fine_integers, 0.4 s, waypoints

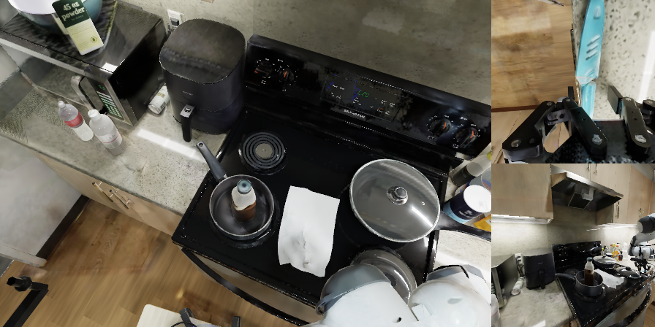R 296 -605 -37, -8 -16 -98, 96 -26 -3, 49. Camera 151 3 979, 45 12 -89, 25 -97 0
29639,-60460,-3690,24238,18567,-2412,4896

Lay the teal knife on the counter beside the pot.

29644,-60495,-3460,24238,18567,-2411,862
